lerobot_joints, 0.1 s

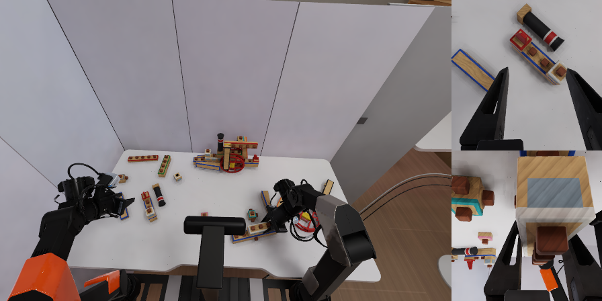R joints 15 97 -60 49 31 92, 203 -185 60, -13 49 -86, -97 -25 1, 31. L joints 20 67 -57 37 -25 26, 243 338 184, 68 -19 -70, -27 -96 0, 52. Camera -100 -13 808, 70 -1 -72, 3 -100 4
{"right_j1.pos": 15.3, "right_j2.pos": 97.0, "right_j3.pos": -59.6, "right_j4.pos": 48.8, "right_j5.pos": 31.0, "right_j6.pos": 91.7, "right_grip.pos": 32, "left_j1.pos": 19.6, "left_j2.pos": 66.6, "left_j3.pos": -56.7, "left_j4.pos": 37.3, "left_j5.pos": -24.8, "left_j6.pos": 26.1, "left_grip.pos": 54}

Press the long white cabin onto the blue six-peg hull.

{"right_j1.pos": 15.3, "right_j2.pos": 97.3, "right_j3.pos": -58.4, "right_j4.pos": 47.4, "right_j5.pos": 31.0, "right_j6.pos": 91.5, "right_grip.pos": 0, "left_j1.pos": 19.6, "left_j2.pos": 66.6, "left_j3.pos": -56.7, "left_j4.pos": 37.3, "left_j5.pos": -24.8, "left_j6.pos": 26.1, "left_grip.pos": 55}
